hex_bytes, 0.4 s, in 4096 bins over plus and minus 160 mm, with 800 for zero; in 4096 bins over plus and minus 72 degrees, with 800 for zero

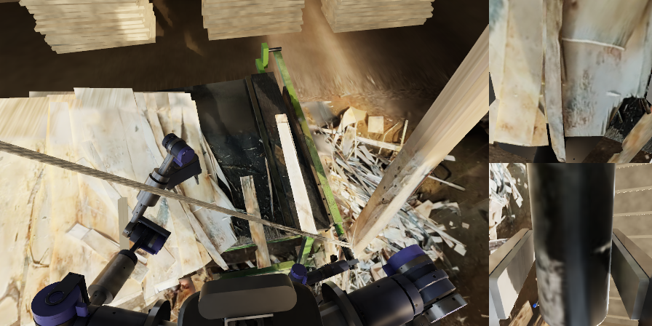R 451 1319 379, 90 27 34, 30 -95 -4, 43. L -267 1076 629, 0 100 0, 83 0 56, 90. Camera 2148, -2 82 57, 100 2 0

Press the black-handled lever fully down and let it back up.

82491379D7DA8897D987B800800800800800800000
